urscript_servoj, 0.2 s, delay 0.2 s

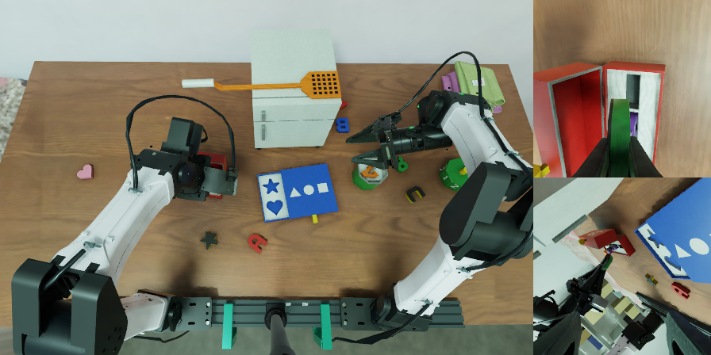R joints -12 118 90 -78 -58 16, 368 -184 168, 4 86 -51, -59 -39 -71, 49. L joints -13 88 57 -43 4 86, 310 176 106, 26 -12 -96, -95 13 -27, 12. Camera 67 33 794, 34 -1 -94, 0 -100 1
servoj([-0.2012, 2.0528, 1.5785, -1.3677, -1.0204, 0.2861]) # right
rq_move(116) # right
servoj([-0.2210, 1.5332, 0.9945, -0.7456, 0.0686, 1.4965]) # left
rq_move(222) # left

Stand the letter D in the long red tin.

rq_move(113) # right
servoj([-0.2217, 1.5392, 0.9743, -0.7126, 0.0761, 1.4994]) # left
rq_move(240) # left
